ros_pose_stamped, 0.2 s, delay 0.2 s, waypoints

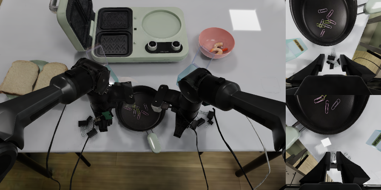R 270 -116 42, 1 -3 -100, 91 -42 2, 13. L 281 121 60, -1 1 -100, -99 -14 1, 41. Camera 17 10 680, 47 0 -88, -1 -100 0
right_pose: {position: {x: 0.2704, y: -0.1155, z: 0.0418}, orientation: {x: 0.843, y: 0.538, z: -0.004, w: 0.015}}
right_gripper: {position: 0.0127}
left_pose: {position: {x: 0.2814, y: 0.1212, z: 0.0597}, orientation: {x: 0.755, y: -0.656, z: -0.005, w: 0.000}}
left_gripper: {position: 0.0406}

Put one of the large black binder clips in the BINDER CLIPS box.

right_pose: {position: {x: 0.2891, y: -0.1174, z: 0.0650}, orientation: {x: 0.907, y: 0.413, z: 0.030, w: 0.075}}
right_gripper: {position: 0.0000}
left_pose: {position: {x: 0.2821, y: 0.1207, z: 0.0599}, orientation: {x: 0.755, y: -0.656, z: -0.004, w: 0.000}}
left_gripper: {position: 0.0404}
